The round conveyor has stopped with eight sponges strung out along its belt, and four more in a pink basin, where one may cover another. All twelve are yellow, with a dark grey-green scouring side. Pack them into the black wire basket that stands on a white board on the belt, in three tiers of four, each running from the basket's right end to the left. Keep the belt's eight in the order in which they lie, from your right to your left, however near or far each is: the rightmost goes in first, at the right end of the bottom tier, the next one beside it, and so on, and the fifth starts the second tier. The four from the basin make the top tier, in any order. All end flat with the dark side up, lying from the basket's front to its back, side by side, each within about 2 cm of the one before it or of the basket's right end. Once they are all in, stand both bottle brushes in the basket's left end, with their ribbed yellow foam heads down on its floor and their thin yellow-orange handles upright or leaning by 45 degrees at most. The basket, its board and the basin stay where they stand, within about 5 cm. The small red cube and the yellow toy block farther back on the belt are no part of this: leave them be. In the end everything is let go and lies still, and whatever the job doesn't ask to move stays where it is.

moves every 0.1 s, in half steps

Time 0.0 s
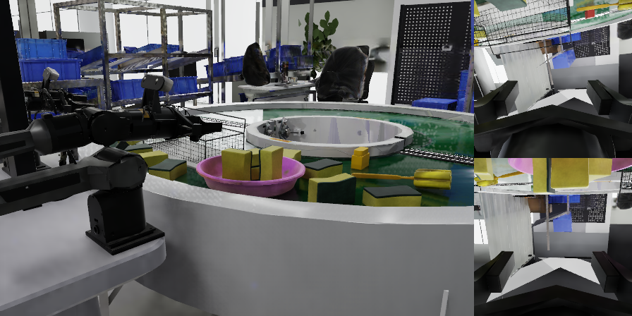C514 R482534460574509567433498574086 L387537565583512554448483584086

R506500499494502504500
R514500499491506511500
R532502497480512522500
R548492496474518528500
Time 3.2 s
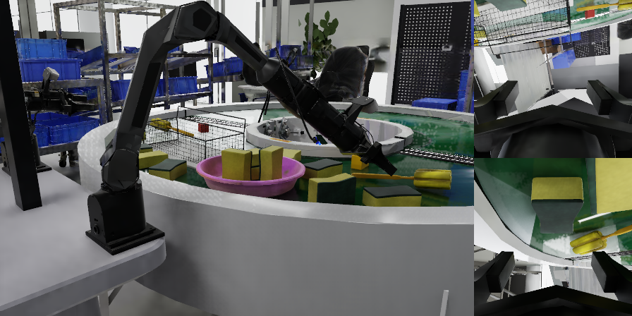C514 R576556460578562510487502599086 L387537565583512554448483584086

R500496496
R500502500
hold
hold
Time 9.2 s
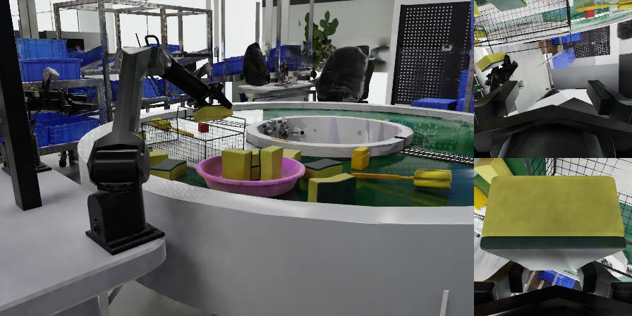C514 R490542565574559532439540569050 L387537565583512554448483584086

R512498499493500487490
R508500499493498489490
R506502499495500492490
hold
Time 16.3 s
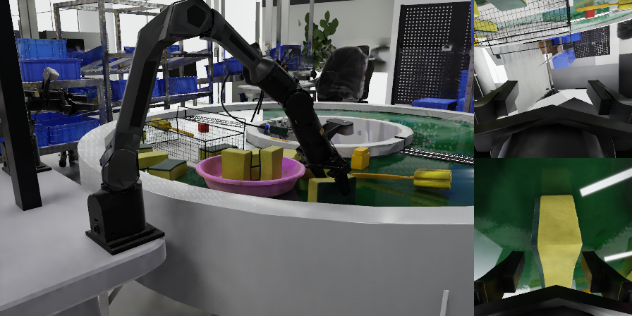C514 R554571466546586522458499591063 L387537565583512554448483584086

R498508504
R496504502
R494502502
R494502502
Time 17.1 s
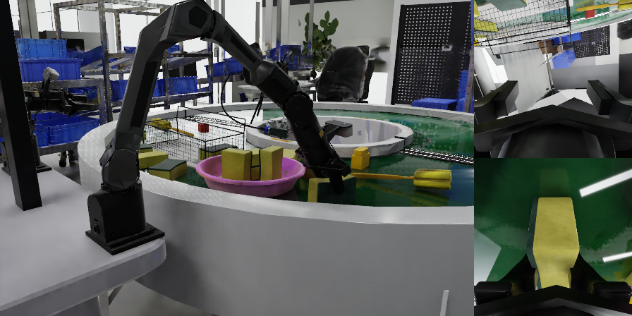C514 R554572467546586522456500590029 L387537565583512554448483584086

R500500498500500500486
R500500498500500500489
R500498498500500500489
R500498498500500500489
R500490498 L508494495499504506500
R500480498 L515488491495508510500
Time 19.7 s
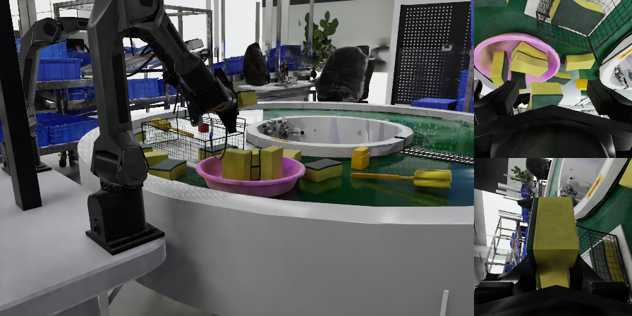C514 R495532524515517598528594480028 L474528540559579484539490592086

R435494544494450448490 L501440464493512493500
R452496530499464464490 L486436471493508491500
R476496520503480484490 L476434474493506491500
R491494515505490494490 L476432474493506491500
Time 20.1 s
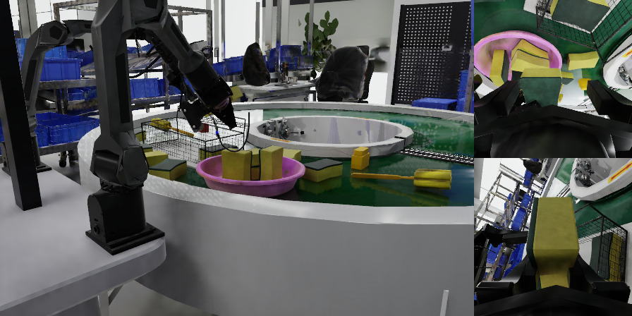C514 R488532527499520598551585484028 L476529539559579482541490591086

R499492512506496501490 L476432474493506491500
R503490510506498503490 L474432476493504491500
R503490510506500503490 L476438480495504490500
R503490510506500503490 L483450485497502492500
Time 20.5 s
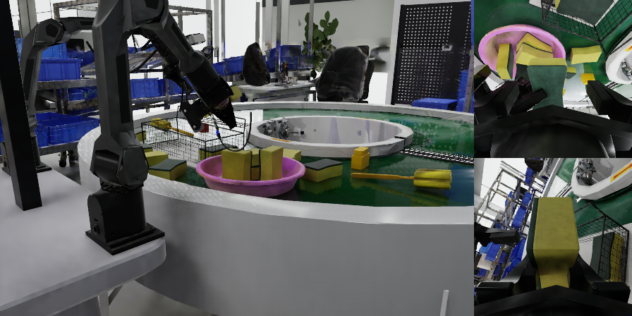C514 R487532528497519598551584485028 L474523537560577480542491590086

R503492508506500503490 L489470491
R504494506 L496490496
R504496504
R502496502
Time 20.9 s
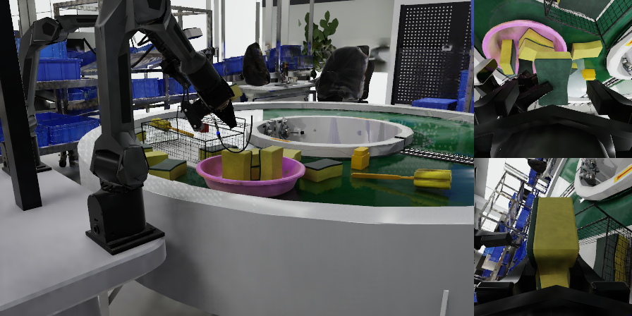C514 R487532529497517598550586487028 L473521536561576479542491590086

hold
hold
hold
L516516495
L531530491
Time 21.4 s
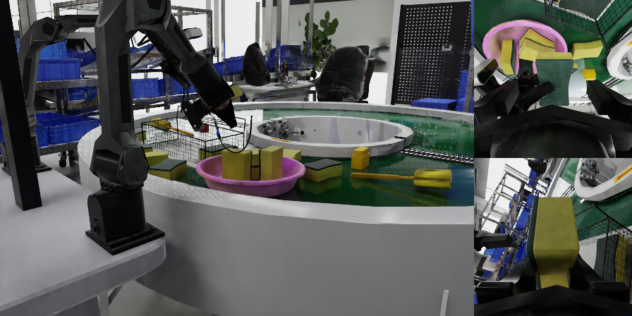C514 R488531529497517599550586487028 L473521536561576479543491590086

L555554485500500496500
L573570482
L565560484
L549542490
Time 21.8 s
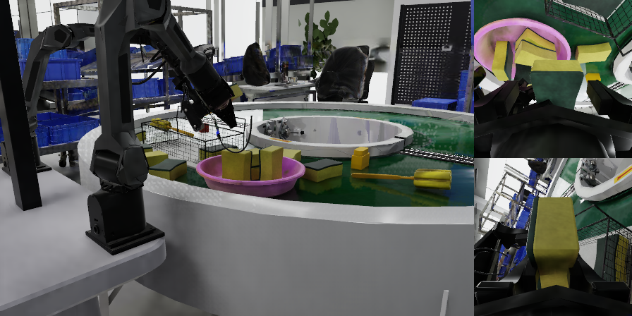C514 R488531529497517599550586487028 L482532532560577478543492590086

L528516498
L516498501501498494500
L510492503501498494500
L508492503501498494500
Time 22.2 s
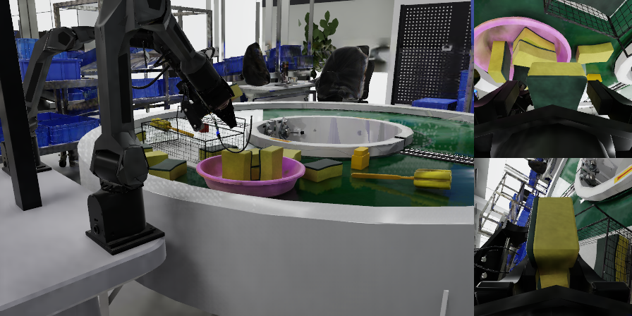C514 R488531529497517599550586487028 L484534531561576478543491590086

L506494503
L506494503
L504496502500500498460
L502498502500500498460
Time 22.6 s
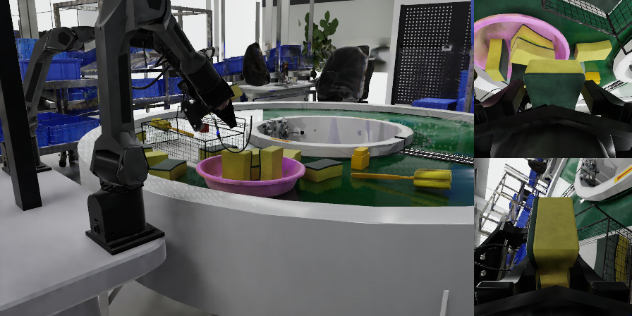C514 R488531529497517599550586487028 L485533532562575479542491590062

L500498502500500498464
L500498500500500500483
L500500498500500500486
L500500498500500500486
L500500500500500500486
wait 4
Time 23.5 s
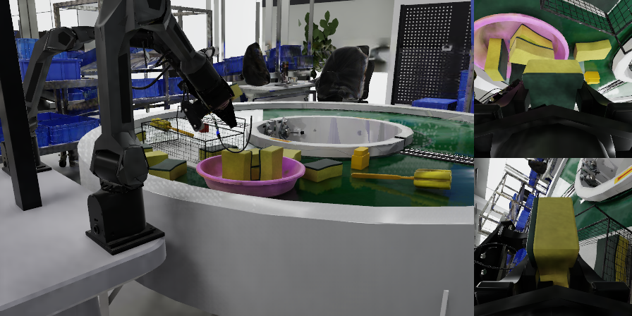C514 R488531529497517599550586487028 L485533532562575479542490590051

R500500500498500500536
R500500500498500500536 L500500500
R501500492498500500524
R501500484498500500505
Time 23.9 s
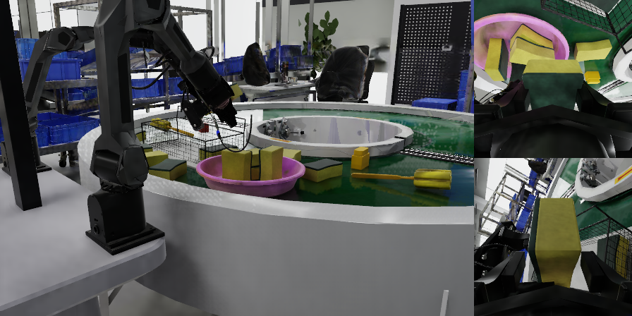C514 R488531529497517599550585487062 L485533532562575479542490590051

R504498451 L493506513494490504490
R505500421498502502500 L486510525489480509490
R516502428501510516500 L466530551474458522490
R524504452505516530500 L448544571463442531490
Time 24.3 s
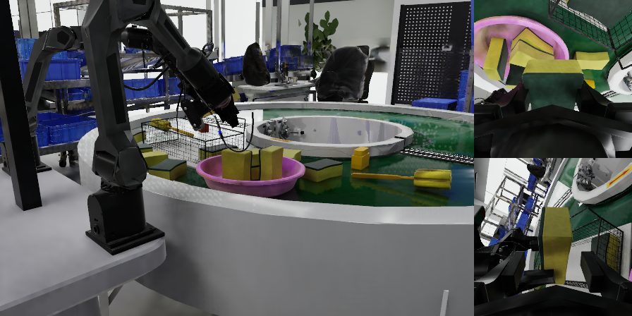C514 R490529519500516599548587486062 L482536534560578480530502595051

R549512486510532551500 L441554585455430542490
R573518504514546567500 L439560585452426546490
R596530514515556577500 L445556585452424548490
R606546515513560581500 L447554585454424550490
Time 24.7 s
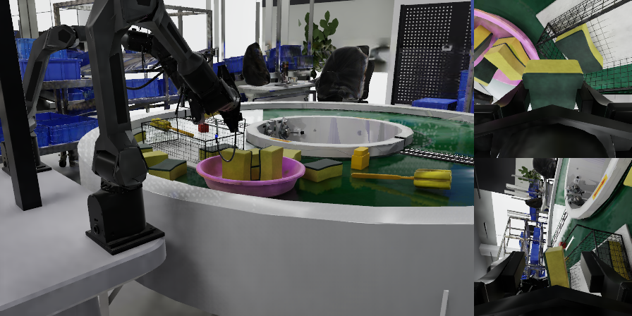C514 R498529519516512598519597485062 L475542546552584482490526596051

R609554513511560581524 L455548584460426546490
R607552511513560581524 L463544585463428541490
R605552511515558579512 L470538567475446532490
R603552511515556579500 L474534548482462526490
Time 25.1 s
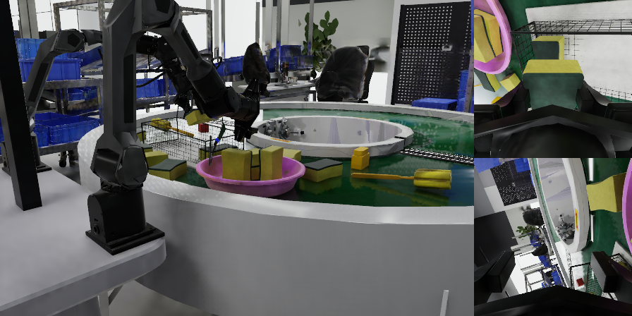C514 R515538521543520588471595493085 L471547559543589484447539575051

R602548513517554579500 L478526528492482519490
R600542514517554577500 L481520512497492514490
R598536514519554577500 L482516506499498512490
R598530514519554577500 L482514504501502510490
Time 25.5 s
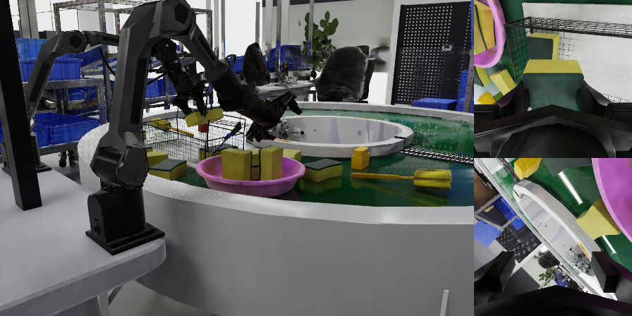C514 R534547524559539571431569520085 L470549562541590484439540569051

R597526508520556575500 L484514503501502510490
R600522498520558573500 L484514503501502510490
R597524484518560571500 L486512503501502508490
R592524476518562571500 L490508503501502506490
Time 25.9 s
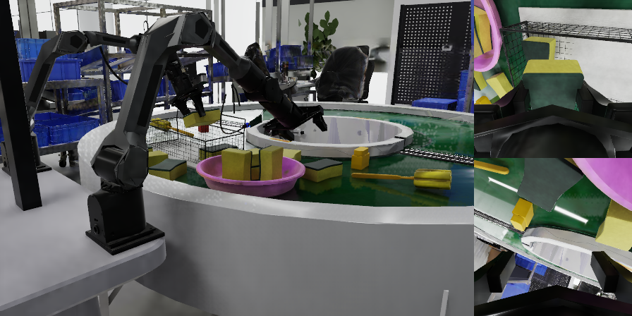C514 R550553525560559554421533552085 L469550562538591484439538570051

R576526471516558565500 L494504502
R563528467515556561500 L498504500
R542522470510542543500
R528514476505530530500
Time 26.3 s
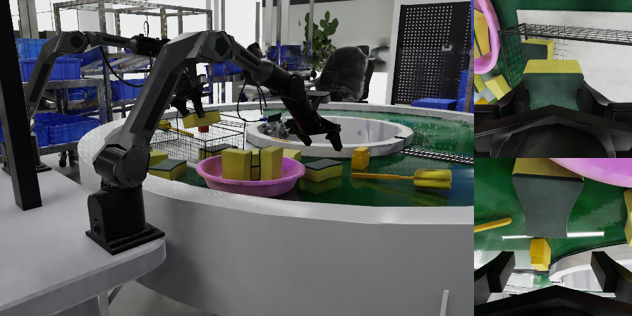C514 R559561522552575542435503576085 L468550562537592484439537570051

R517496485501516512500
R511482487498506500500
R507474487
R509472487497498492500
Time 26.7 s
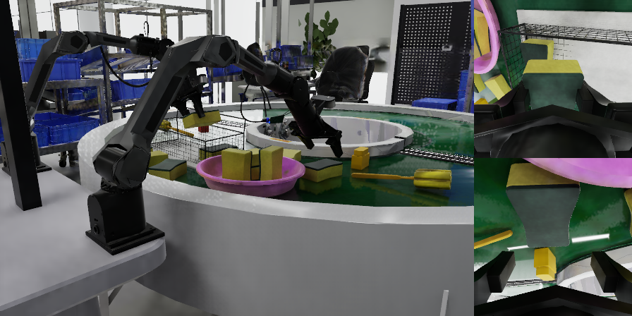C514 R559563522550577540439498579085 L468550562537592484439537570051

R507472489497498492500
R509472489497498492500
R507474489498498494500
R505478492
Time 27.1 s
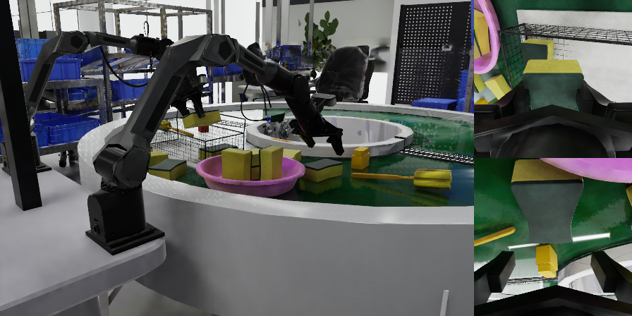C514 R560562521550577540439499579085 L468550562537592484439537570051

R503484494
R502492498
hold
hold
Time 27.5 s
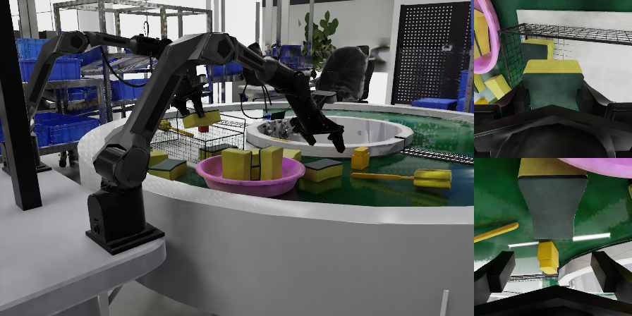C514 R560560521551576540439500579085 L468550562537592484439537570051

hold
R507518507
R513538513
R524568520500500498500 L500524504
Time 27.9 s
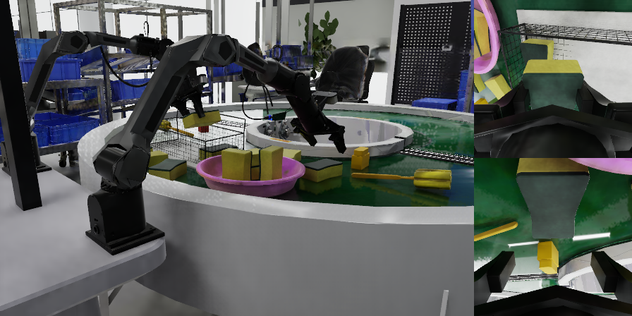C514 R562562522551576540438500579085 L468550562537592484439537570051

R532594525 L501550508502498498490
R528582524 L501592506
R520558520 L502624504
R511526513 L504608502500498498505
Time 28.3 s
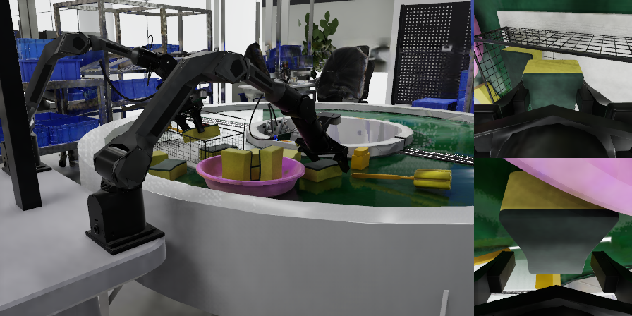C514 R565575524551577538438502578085 L467565563536592485438536570051

R507506511 L504578500
R503498508 L504536500
R503498508 L504510500
R502500506
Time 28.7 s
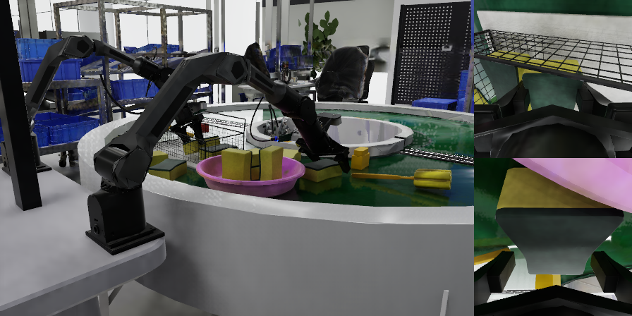C514 R566575524551577539438502578085 L468571563537592486438536570051

R501500506
R501502506504502500460 L500502498498500500518
R498504504502502500460 L500502498498500500518
R498504504502502500466 L500502498498500500511
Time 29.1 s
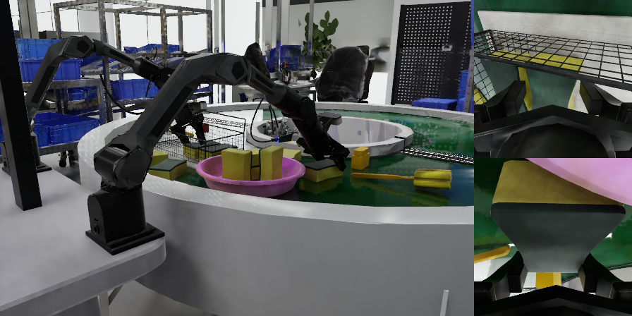C514 R566575525552576540439501579052 L468571563537592485438536570068

R496504502500500500485
R496504502500500500487
R496504500498500500487
R498504498498500502487
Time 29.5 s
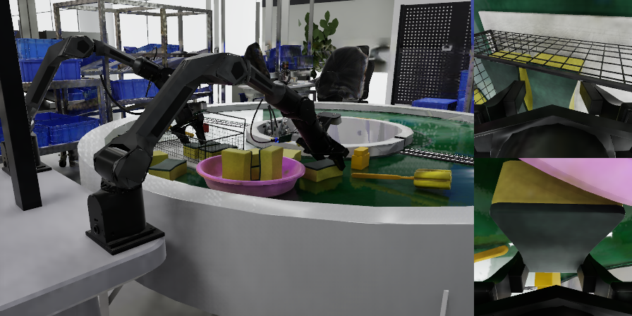C514 R566575525553575540439501579050 L468571563537592485438537570068

R498494496 L498490500
R496486496 L498480498
R495450508499496494490 L496442498
R496414522499492486490 L494406501
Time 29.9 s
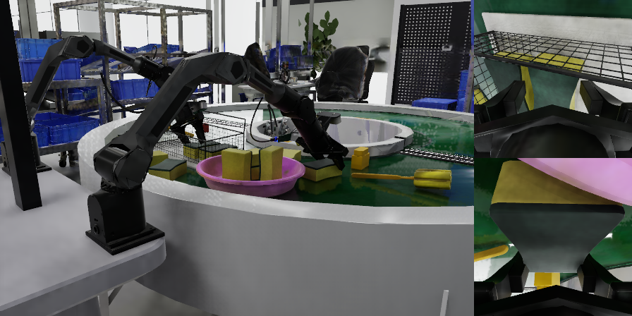C514 R566573526553575539438502579050 L468569563537592484438537570068

R478380554496486476490 L455392516498498496500
R463358579493480468490 L416398529496496494500
R434362592491480469490 L379414540492490495500
R412374596492480473490 L361426538490484495500
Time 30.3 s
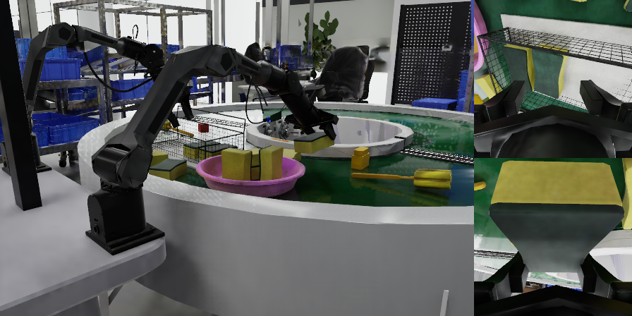C514 R559555538559568543431515571050 L455552569541590484437541566068

R395394585490486479490 L352430535491476493500
R384408578491490483490 L352434533495468490500
R379420568493496487490 L355436538503462490500
R375428563497500488490 L357440540507456489500
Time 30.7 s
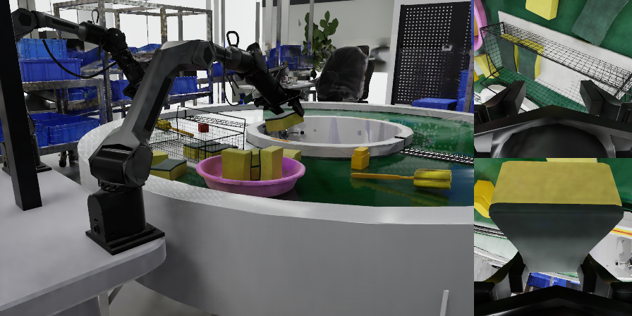C514 R541544552560566545427523564050 L433540575549587491430545555068

R368438555499504492490 L363446544513454491500
R366444552503506494490 L367454545517452493500
R366452548508510495490 L399474537516462497500
R367458545512512495490 L428488528512472499500
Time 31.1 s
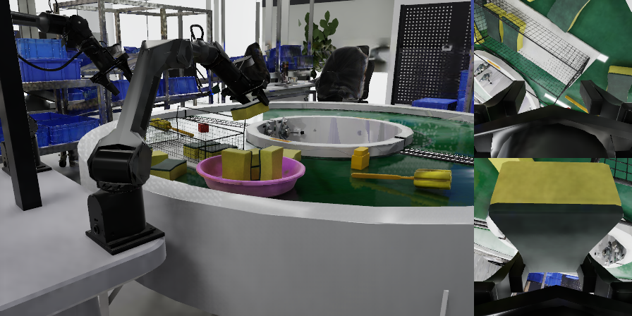C514 R516538564561564547427522564050 L411528581555582514421546541068

R367466545516512499490 L466504521504484502500
R370478547520512500490 L489512517500492502500
R372494553524514502490 L501518514498496504500
R376506555528514504490 L505518514496496504500
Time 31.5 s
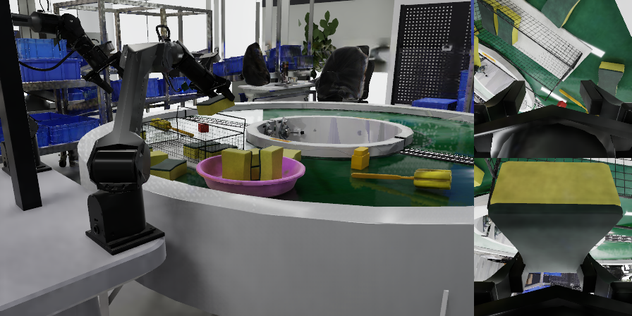C514 R487535576559559554428509569050 L406526582555581519420546538068

R388516556531512505490 L507518513496496504500
R402520554533510507490 L507518513
R441518539526510504490 L507516511
R472514524520508498490 L507512509
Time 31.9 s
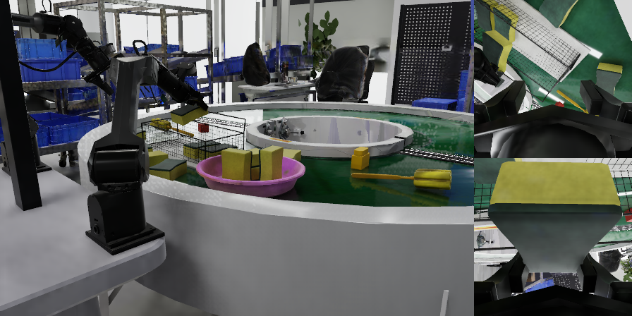C514 R468542585556555562430491571050 L406528583554582519418545536068

R503498508511506493490 L504506504
R520484498505506490490
R524480494501506488490
R525480492499506488490
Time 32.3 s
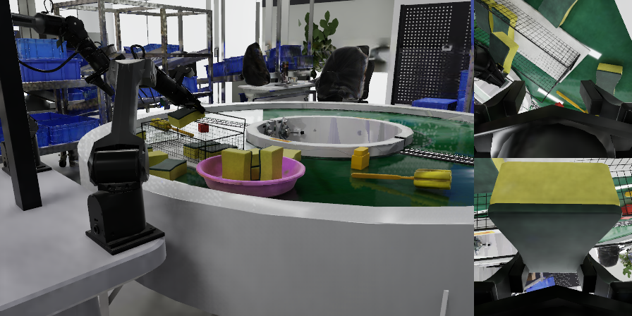C514 R466544587555554564431487571050 L406529583553582519418545536068

R525478490499506488490
R525478490499506488490
R523480490499506490490
R519486490499506494490
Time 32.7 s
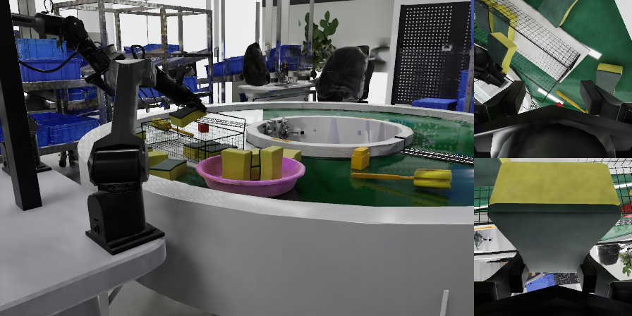C514 R468543587558552563431490571050 L406529583553582519418545536068

R515488493500506496490
R510490495
R504492498
R500496500
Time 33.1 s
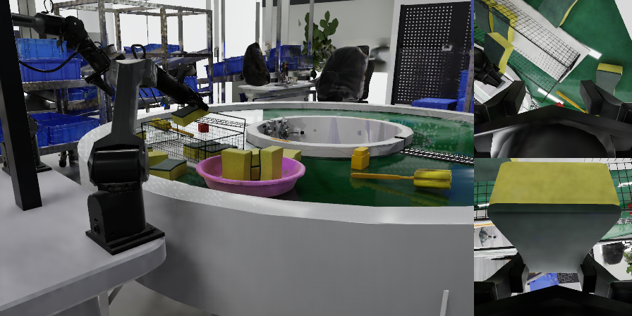C514 R469542586560551562432491573050 L406529583553582519418545536068

hold
hold
hold
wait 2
R500530500498500502490
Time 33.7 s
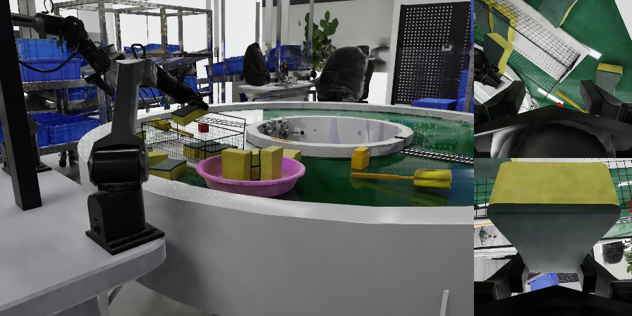C514 R469541586560551562432491573050 L406529583553582519418545536068

R500558500
R500604500494500502490
R500636504492500505490
R500624504492500505505
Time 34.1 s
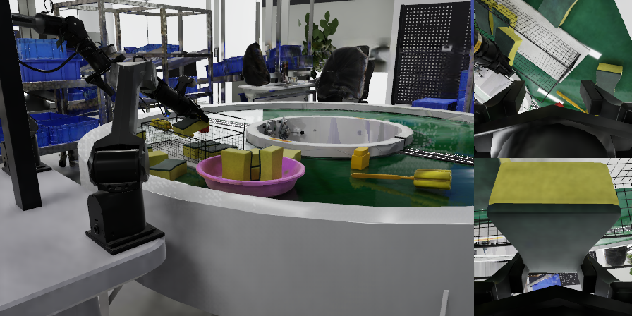C514 R470554586560553560433491574050 L406529583553582519418545536068

R500602500494500502500
R500560498
R502528498
R500518498
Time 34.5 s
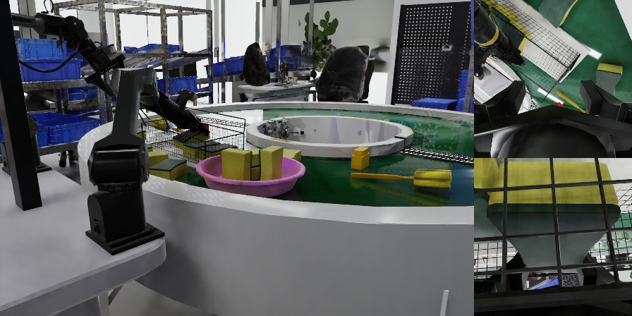C514 R470562586560553560433491574050 L406529583553582519418545536068

R502518496
R501518494496500500520
R501518494496500500520
R502516496496500500512
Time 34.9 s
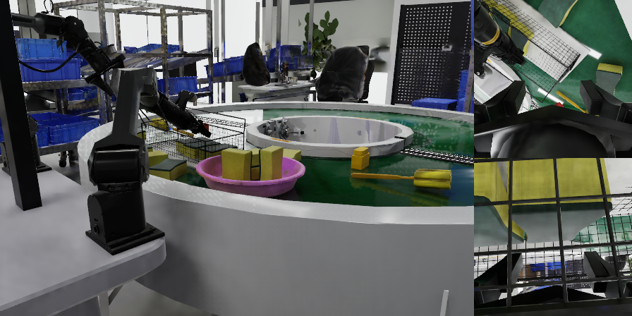C514 R470563586559554560433492574069 L406529583553582519418545536068

R502508498
R502506498
R502506498
R500494498
R500486498
R498450500
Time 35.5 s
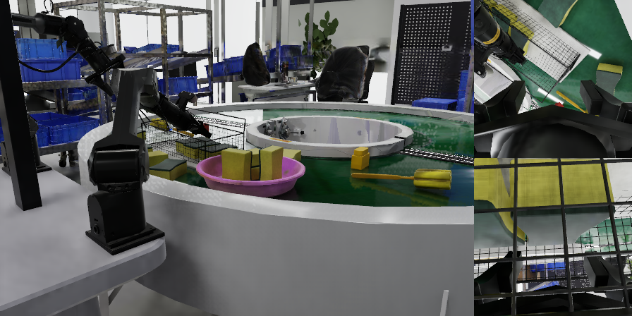C514 R470563586559554560432493573069 L406529583553582519418545536068

R498414500502498502500
R514402479490496501500
R534404455478492500500
R564432422460484501516
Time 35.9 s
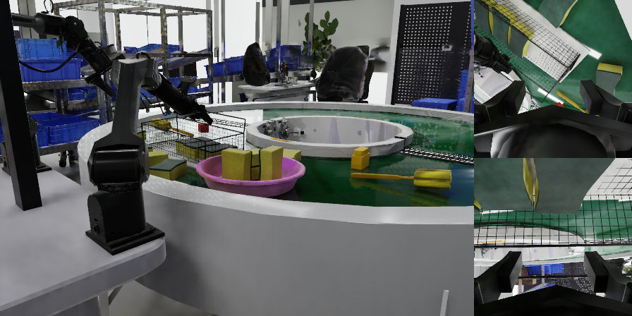C514 R473551582557559557430498571073 L406529583553582519418545536068

R586460398448478504516
R597488387449472508509
R599504385451468512500
R600516395461466515500
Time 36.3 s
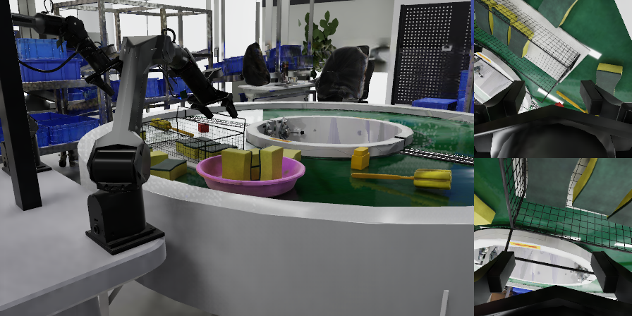C514 R488547565550574545423514562085 L406529583553582519418545536068

R601522407471464518500
R610530426486464519500
R616534444500466520500
R626538473517472517500
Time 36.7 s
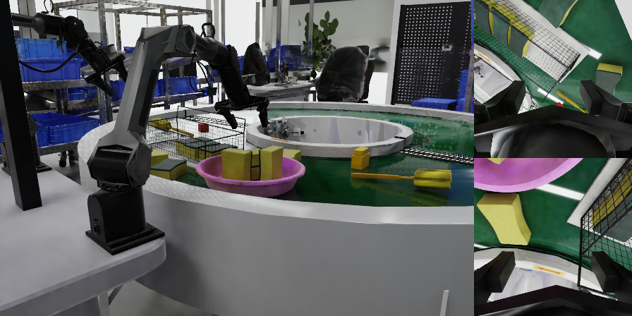C514 R512552546533586540411514543085 L406529583553582519418545536068

R632540495529478514500
R626548519535486509500
R617554536539492507500
R580540545535498505500
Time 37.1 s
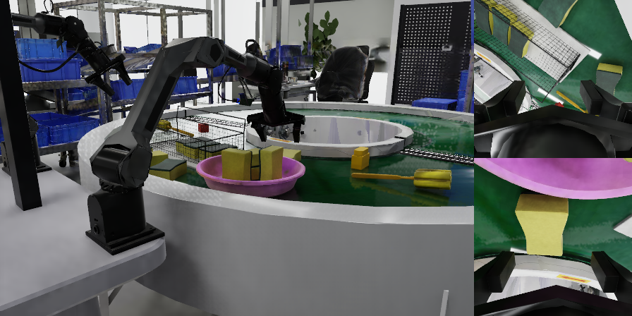C514 R533562544524583551407505535085 L406529583553582519418545536068

R548526548528502504500
R520504542524504502500
R507488538520504502500
R503480532520506502500
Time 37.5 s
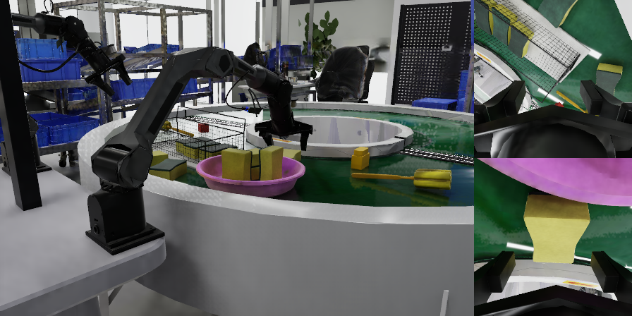C514 R536567546523581554406504534085 L406529583553582519418545536068

R503480530518506504500
R502480528518506504500
R502480528518506504500
R502484522514506503500
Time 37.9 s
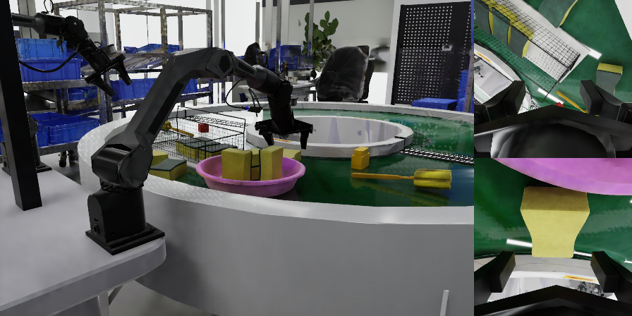C514 R537566547523579557406503535085 L406529583553582519418545536068

R499488516510504503500
R499494510506502503500
R497496506
R498498502
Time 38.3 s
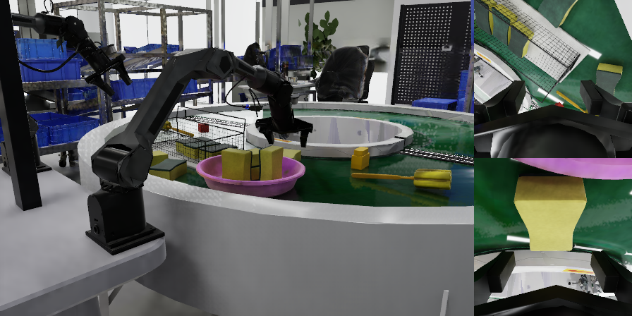C514 R537564549523577560407500537085 L406529583553582519418545536068

hold
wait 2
R505512508500500498500
R511524513502502496500
R514546521
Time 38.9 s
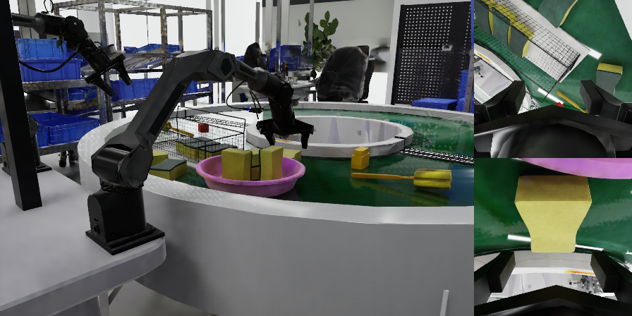C514 R538567550525576560407500538085 L406529583553582519418545536068

R512562527
R506552524
R502538520
R499514512
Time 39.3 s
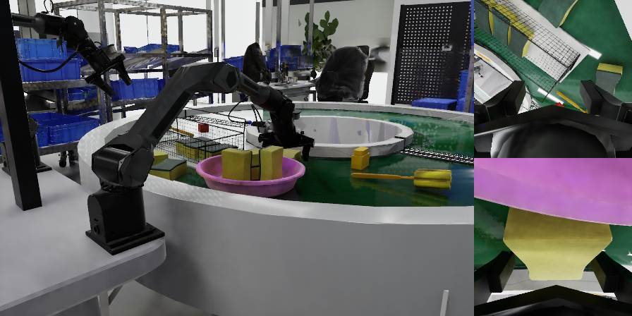C514 R540576553525577559408500538085 L406529583553582519418545536068

R499498510
R499492506
R499492506
R496494504
